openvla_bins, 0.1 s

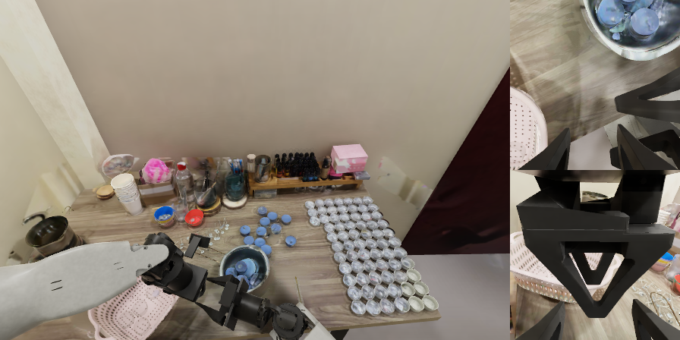R -120 297 612, -93 -15 34, 33 -76 56, 54. L -147 291 615, 17 64 75, 93 15 -34, 38. Base. Camera 748, -2 -76 -64

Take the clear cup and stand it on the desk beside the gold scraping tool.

128 128 128 128 128 128 158 128 128 128 128 128 128 111 128 128 128
